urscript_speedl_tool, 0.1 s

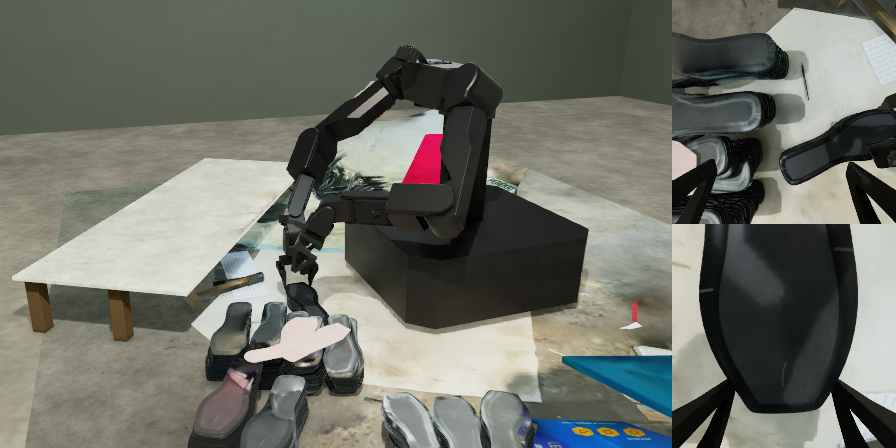R -120 838 1745, 0 100 -3, -96 -1 -29, 75. L -103 667 1538, -49 87 4, 9 0 100, 99. Camera 891, 0 34 94, 100 0 0

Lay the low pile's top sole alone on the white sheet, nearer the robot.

speedl(in_tool([-0.006, -0.142, -0.015, 0.04, 0.01, -0.26]), a=5) # right
rq_move(166) # right
speedl(in_tool([0.000, 0.000, 0.000, 0.00, 0.00, 0.00]), a=5) # left
rq_move(0) # left
